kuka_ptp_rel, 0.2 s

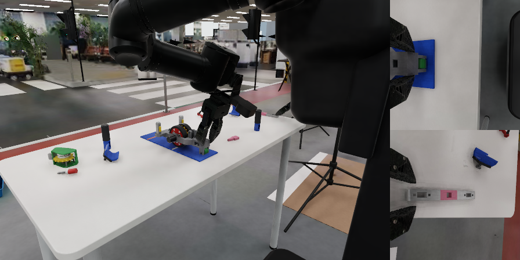R joints 28 -52 -23 -81 -39 20 30, 370 -612 21, 70 9 -71, 13 -99 0, 40. L joints -78 28 -113 -121 -45 17 -77, 330 9 53, 29 1 -96, -2 100 0, 40. Camera -232 644 403, 65 -68 -34, -72 -70 0

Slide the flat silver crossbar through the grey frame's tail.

R: PTP_REL {A1 -1.73, A2 -0.01, A3 1.53, A4 1.24, A5 0.35, A6 -0.32, A7 0.00}
R: GRIP(39.8)
L: GRIP(0.0)
